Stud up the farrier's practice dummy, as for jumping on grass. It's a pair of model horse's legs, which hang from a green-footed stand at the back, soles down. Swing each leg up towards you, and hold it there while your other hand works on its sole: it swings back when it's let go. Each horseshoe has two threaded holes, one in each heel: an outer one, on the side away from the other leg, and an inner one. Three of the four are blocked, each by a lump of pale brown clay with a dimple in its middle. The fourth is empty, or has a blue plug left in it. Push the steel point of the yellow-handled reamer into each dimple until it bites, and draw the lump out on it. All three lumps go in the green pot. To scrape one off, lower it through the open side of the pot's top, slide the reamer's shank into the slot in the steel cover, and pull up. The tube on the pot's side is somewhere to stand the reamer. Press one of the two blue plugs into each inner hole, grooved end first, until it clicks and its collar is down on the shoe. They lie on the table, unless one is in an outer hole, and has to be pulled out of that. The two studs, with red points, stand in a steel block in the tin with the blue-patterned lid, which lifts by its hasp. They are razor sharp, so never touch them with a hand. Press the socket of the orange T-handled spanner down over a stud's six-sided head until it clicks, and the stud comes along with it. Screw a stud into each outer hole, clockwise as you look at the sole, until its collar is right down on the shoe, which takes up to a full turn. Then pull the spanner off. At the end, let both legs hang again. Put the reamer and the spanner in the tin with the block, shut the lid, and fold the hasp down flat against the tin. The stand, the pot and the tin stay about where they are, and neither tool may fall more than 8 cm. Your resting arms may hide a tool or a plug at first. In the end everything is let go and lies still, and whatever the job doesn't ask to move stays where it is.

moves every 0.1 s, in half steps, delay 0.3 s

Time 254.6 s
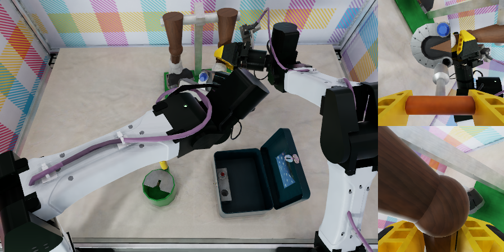C560 R521632385406514532526588540029 L522616337519559579525419554063

L498484496
L498486496
L497486495
L497486495
L497486495
L497486495
L497486495
L497486495
L497486495
L497486495
L497486495
L497486495
L497488495
L498488496
L498486496
L498484496
L498484496
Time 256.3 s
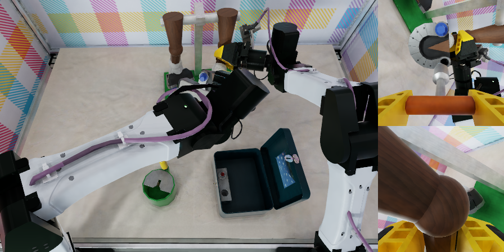C560 R521632385406514532526588540029 L522616338519558579524419553063

L498484496
L498484496
L498486496
L500490497
L501496498
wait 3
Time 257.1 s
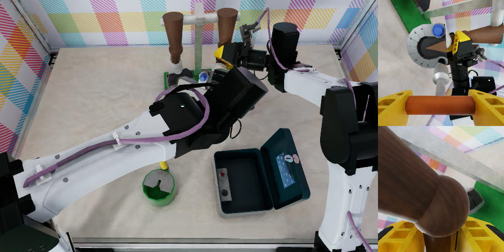C560 R521632385406514532526588540029 L522614338520557580523418552063

L502502504
L502502510500500503490
L506506515
L508508519
L509512523
L512516530
L514520530502502507490
L518524528504508514490
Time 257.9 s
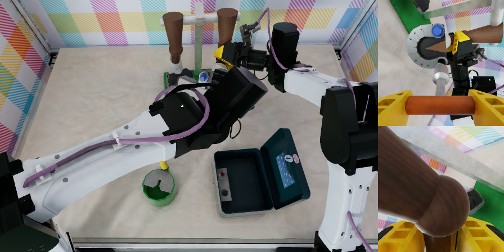C560 R521632385406514532526588540029 L521614338520557580524418552063

L523528526504512521490
L521530528505516525490
L521530528507518529490
L518526528507520532490
L520528526509522536490
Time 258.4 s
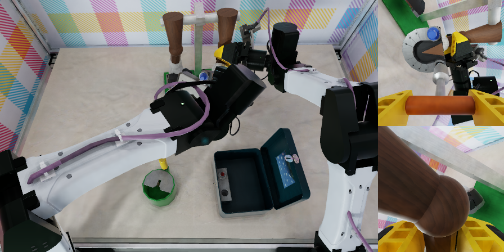C560 R521632385406514532526588540029 L522615340520556581531418549063

L518530525510524539490
L517528524506518528490
L515526523503510518490
L515526523501504508490
L515526523
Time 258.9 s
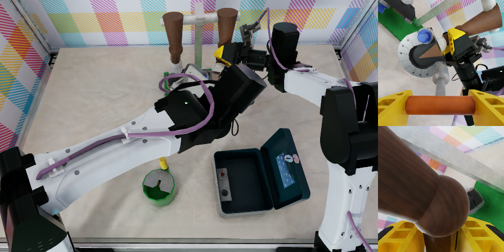C560 R521632385406514532526588540029 L523616342520555581552424539063

L515526523
L514526521
L514526521
L512522520
L511520522
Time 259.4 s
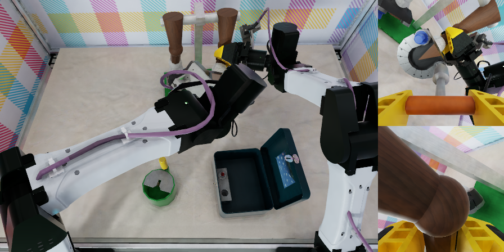C560 R521632385406514532526588540029 L523616342520555581557426536063

L511520522
L509520520504506514490
L509520520508516528490
L509520520512522539490
L508520519513526544490
L509520518515528545490
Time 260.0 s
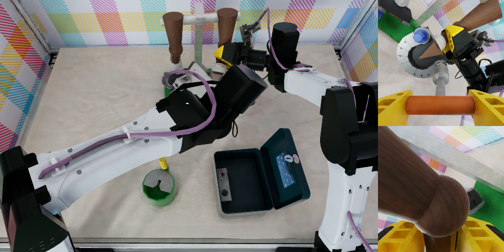C560 R521632385406514532526588540029 L523617342520555581561428534063

L507518516516528547490
L504522511515530551490
L505520509515530551490
L505518509515530551490
L504516508516532550490
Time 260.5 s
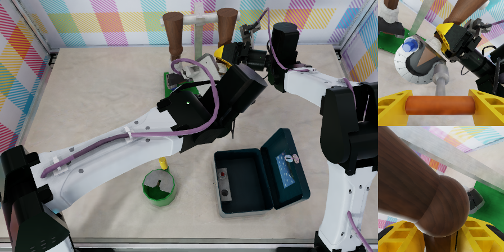C560 R521632385406514532526588539029 L524617343520554582582445516063

L505516507516532550490
L505514507515532548490
L503508505515532548490
L503508505515532548490
L501508506516532547490
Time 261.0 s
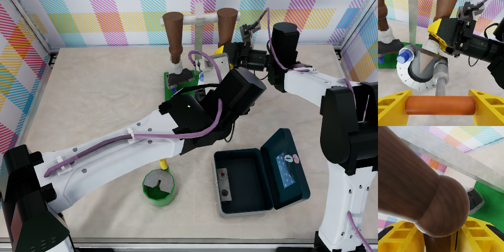C560 R521632385406514532526588539029 L524618343520553582596472495063

L502508504515532545490
L502508504515532545490
L502508504515532545490
L501508506513532547490
L501508506513534547490
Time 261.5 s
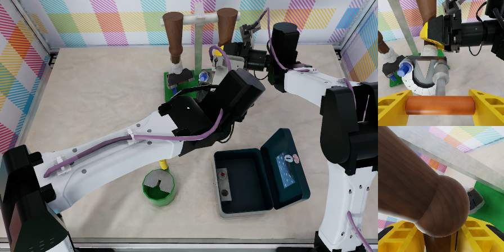C560 R521632385406514532526588539029 L524618343521552583597503474063

L501508506513534547490
L501508506513534547490
L501508506513534544490
L501508506513534544490
L501508506510534544490
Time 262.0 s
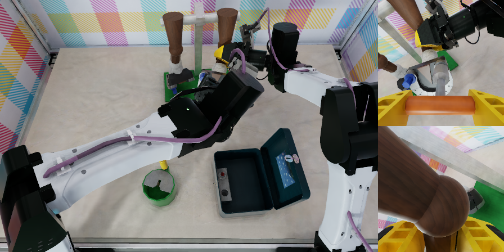C560 R521632385406514532526588539029 L524618344521551583584534458063

L501508506510534544490
L501508506510534544490
L501508506510536544490
L499508507510536544490
L499508507509536543490
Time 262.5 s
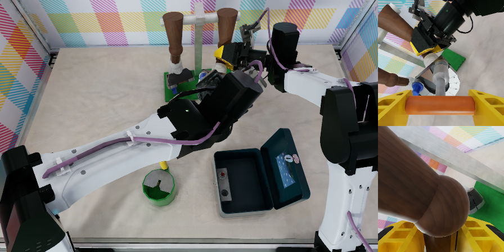C560 R521632385406514532526588539029 L524618344522550584560560448063

L501508506509536543490
L501508506509536543490
L501508506509536543490
L499508507509536543490
L499508507509536543490
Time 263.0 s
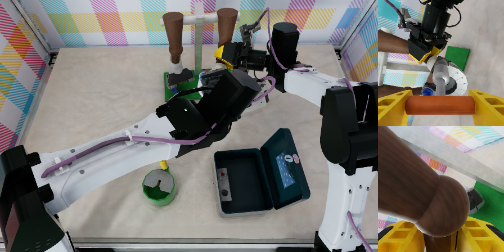C560 R521632385406514532526588539029 L524618344523551583528578444063

L499508507509536543490
L499508507509536543490
L501508506510536544490
L501506506509536546490
L499508507507536545490
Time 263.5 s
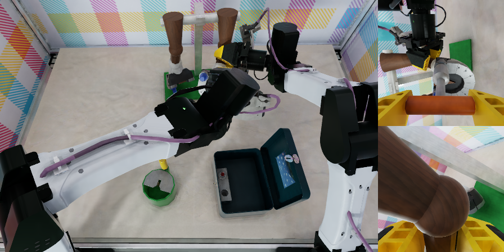C560 R521632385406514532526588539029 L524619344524551582493586449063

L499506507507536545490
L499506507507536545490
L499506507507534545490
L499506507506534546490
L499506507506534546490
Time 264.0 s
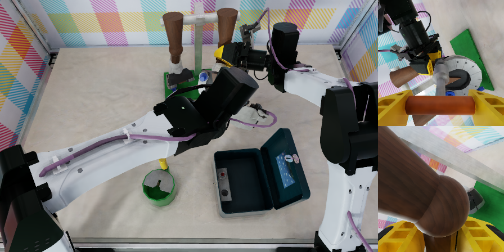C560 R521632385406514532526588539029 L524619344525552582458582461063

L499506507508536548490
L501506506508534548490
L502506507509534549490
L501506506505524535490
L502508507501516521490
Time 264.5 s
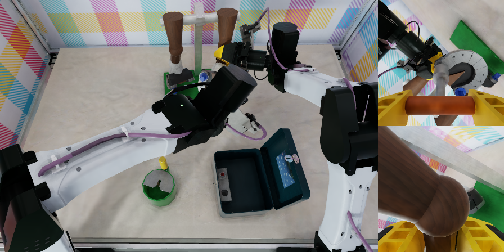C560 R521632385406514532526588539029 L524619344526553581430568478063

L502508507497508510490
L502508507495506506490
L501508506493504502490
L501508506493502502490
L501508506494500501490
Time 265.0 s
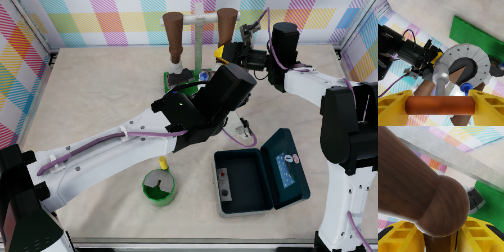C560 R521632385406514531526589539029 L524618344527553580417556490063

L501508506494500501490
L501510506494500501490
L501510506494500501490
L498500493494500498490
L494490482493498496490
L491480470494496495490
L487472459492494494490
L481464454490486484490
L481460451489480473490
L483466458482468452490
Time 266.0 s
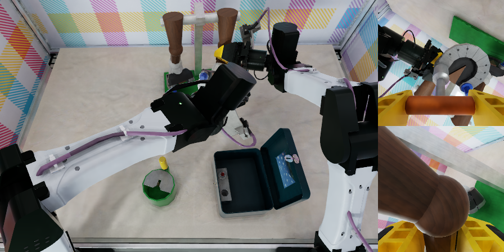C560 R521632385406514531526589538029 L524618344527554580417555490063

L488474464478458435490
L490484468474450422490
L493490468470446416490
L493492468468446412490
L491494467468444409490
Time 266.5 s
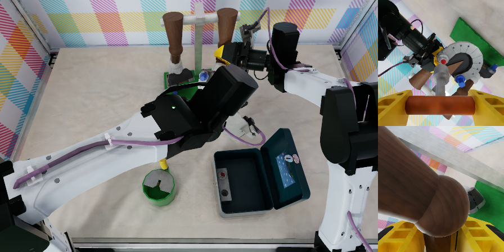C560 R521632385406514531526589538029 L521612339525553581434570475063

L490494468468442407490
L493494468468440404490
L493496471468442407490
L494498472470444411490
L493498474470444411490
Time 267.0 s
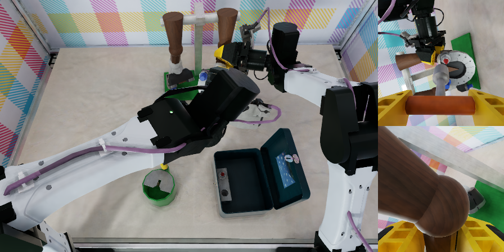C560 R521632385406514531526589538029 L521610337525551582488586450063

L493496474468442409490
L492496475469442408490
L493492477469440405490
L495488478469438402490
L496486479469438399490
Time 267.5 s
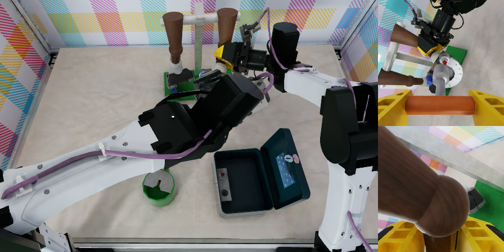C560 R521632385406514531526589538029 L521610335523551583548568445063

L497484482472440402490
L500480484474442406490
L502480488474442409490
L503480490474444409490
L503488490474444412490
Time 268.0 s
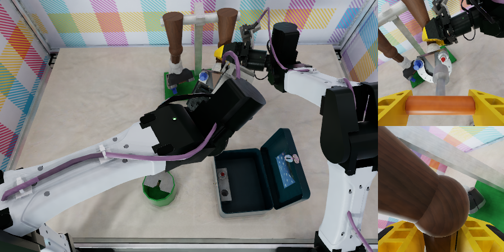C560 R521632385406514531526589538029 L520611333520552583591522464063

L503500490473446419490
L504502493475452426490
L505504494478456433490
L509516505477462443490
L513524516479466449490
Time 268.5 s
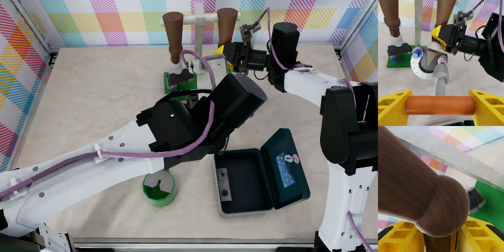C560 R521632385406514531526589538029 L519608333520552583595469496063

L517532524484476466490
L519542531486486479490
L517534524490492487490
L517520514493498489490
L520510504493500489490
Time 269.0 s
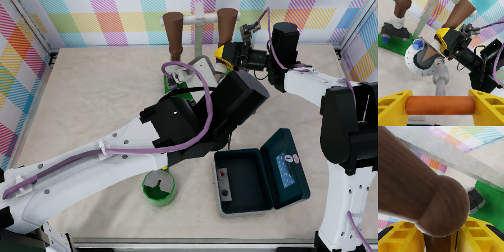C560 R521632385406514531526589538029 L520609335519553583580443518063

L520510501494502492490
L517510501494502492490
L517512501494502492490
L518512500494502492490
L518512500494502492490
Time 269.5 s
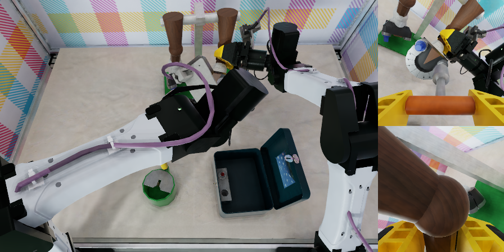C560 R521632385406514531526589538029 L520611337517553583578441521063

L517512501494502495490
L517512501494502495490
L517512501494502495490
L517512501492502494490
L517512501492502494490
L517512501494502495490
L516514500494502495490
L516516500494502495490
L516516500494502495490
L516516500494502495490
L516516500494502495490
L516516500494502495490
L516516500493502496490
L513512500494502498490
L507502501
L501496498
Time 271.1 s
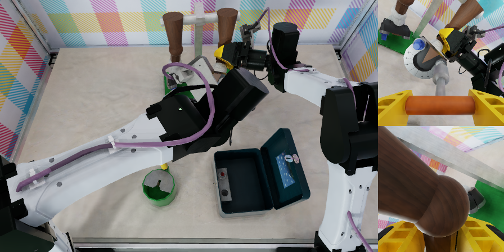C560 R521632385406514531526589538029 L521612337518553583577440521063

L501494498
hold
hold
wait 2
L501504506497498497508
L500514513495498496500
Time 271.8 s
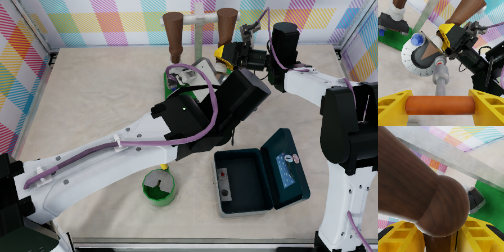C560 R521632385406514531526589538029 L522613337520554582577440522063

L500522518495496496500
L502524523494494495500
L505520522497496495500
L508514522498498493500
L506510521501500496500
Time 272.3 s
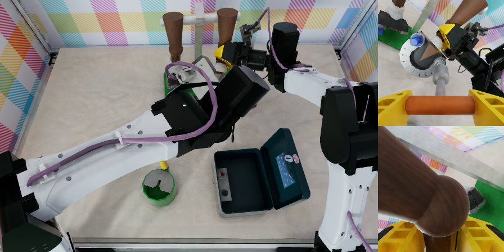C560 R521632385406514531526589538029 L522614339519555581575438524064

L508506522
L509508520503504503500
L509512520503506505500
L505510517504506508500
L503514515504508514500
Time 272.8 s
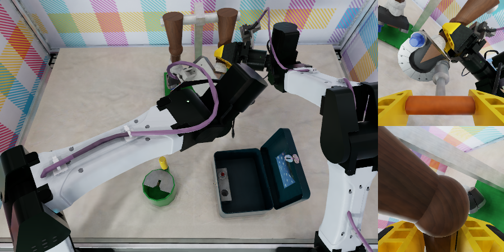C560 R521632385406514531525589538029 L523617342519556580574437526064

L502518517505512519500
L500524518505514525500
L499528520506516528500
L500526518505512522500
L499524514502508517500
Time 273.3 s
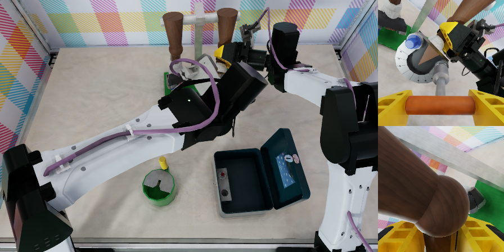C560 R521632385406514531525589538029 L523617343520556580578441522064

L495520509503504513500
L495518509501502511500
L495520509501502508500
L495518509501502508500
L495520509499502507500
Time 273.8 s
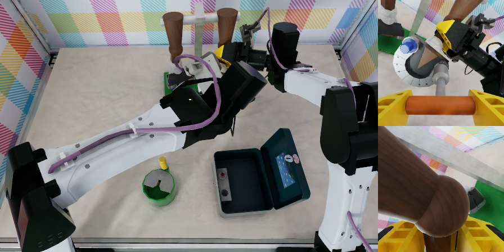C560 R521632385406514531526589538029 L524618344520556580583447517064

L495520509499500507500
L495518509499500507500
L495520509499500507500
L495518509501500506500
L496520507499500507500
L495520509499500507500
L495520509499500507500
L495520509499500507500
L495518509501500506500
L495520509499500507500
L496518507501500506500
L496518507501500506500
L495518509501500506500
L495518509
L495520509
L496518507
L496518507
L496518507
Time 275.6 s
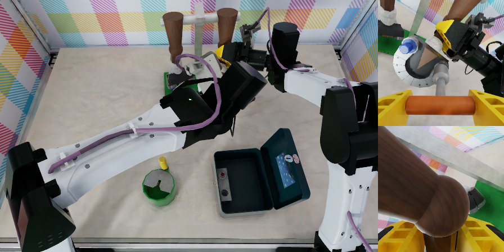C560 R521632385406514531525589538029 L524618344520556580584448516064

L497518510503510518490
L497518510507518532490
L497518510511526540490
L498518512513528544490
L498518512515530548490
L498518512515532548490
L500518513515532548490
L500516513516532547490
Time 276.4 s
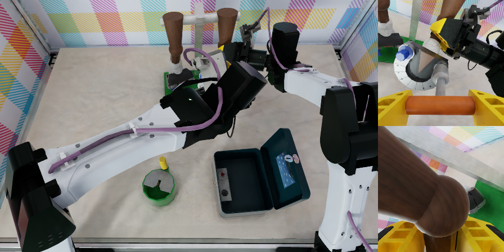C560 R521632385406514531525589538029 L524618345520556581593463503063

L500516513516534547490
L501516514516534547490
L501514514517534545490
L500512516516534544490
L500512516516534544490
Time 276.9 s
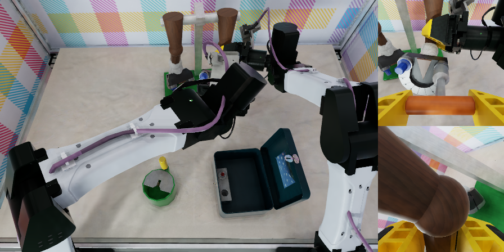C560 R521632385406514531526588539029 L524619345520555581598492481063

L500512516516534544490
L500512516514534543490
L500510516515534541490
L500512516515534541490
L497512516515534541490
